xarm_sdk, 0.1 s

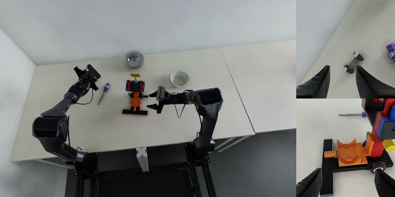R 308 -75 100, 24 86 -45, 96 -28 -2, 68. L 463 268 194, 79 2 -61, -50 -56 -66, 34. Camera -156 -33 998, 47 -3 -88, -9 -100 -1
right.set_servo_cartesian([307.7, -74.8, 100.0, -177.8, -63.0, 71.9])
right.set_gripper_position(580)
left.set_servo_cartesian([463.2, 268.2, 194.1, -132.6, -25.3, -66.8])
left.set_gripper_position(293)

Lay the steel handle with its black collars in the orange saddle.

right.set_servo_cartesian([309.1, -74.7, 100.7, -177.7, -63.2, 71.6])
right.set_gripper_position(591)
left.set_servo_cartesian([484.0, 283.0, 160.6, -131.2, -18.9, -78.3])
left.set_gripper_position(299)
